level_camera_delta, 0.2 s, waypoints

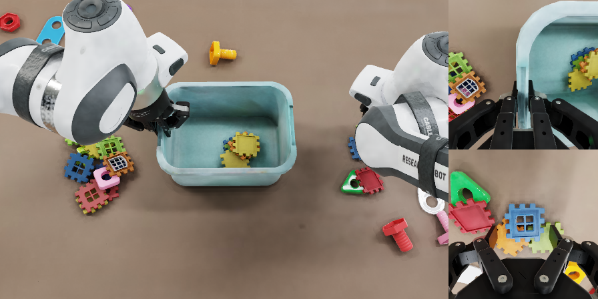R 307 839 352, 0 100 0, -16 0 99, 77. L -110 755 346, 12 99 1, 99 -12 1, 14. Camera 856, 1 93 38, 100 -1 0

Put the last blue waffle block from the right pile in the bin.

R500500500500500500480 L500500500500500500486
